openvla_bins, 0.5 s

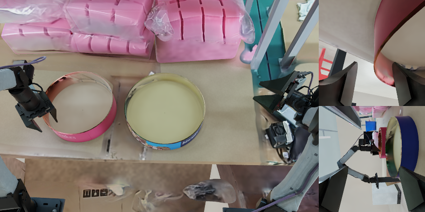R 350 -53 942, -78 -52 35, 6 49 87, 87. L -415 65 1008, 6 52 85, 80 -53 28, 59. Camera 987, -3 -47 -88

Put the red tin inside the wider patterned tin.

128 128 128 128 128 128 255 128 134 138 129 129 128 175
